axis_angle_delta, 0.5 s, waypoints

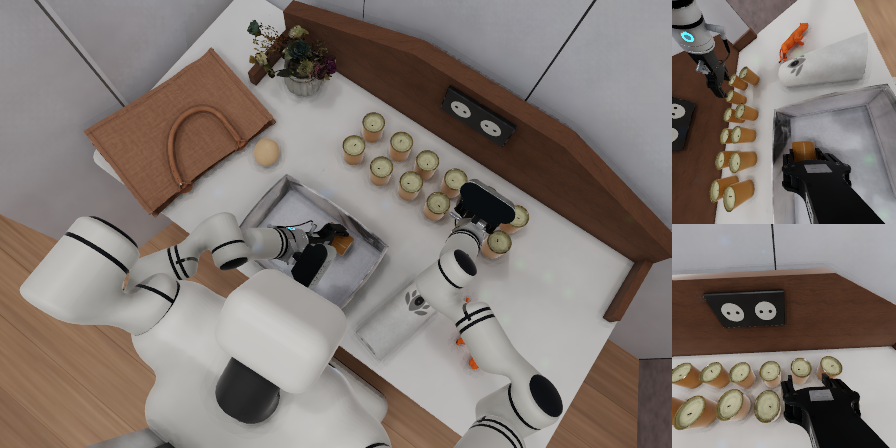R 508 -114 107, 68 0 -74, 0 -100 0, 60. L 283 96 45, 50 -31 -81, -84 2 -54, 48. Camera 76 -66 1118, 22 17 -96, 59 -81 -1

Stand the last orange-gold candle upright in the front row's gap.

right position: 0.1 0.0 0.0; rotation: 0.63 0.42 0.65 0.3; gripper: 6.1
left position: -1.0 -0.2 0.2; rotation: 0.03 1.00 0.00 13.8; gripper: 3.7
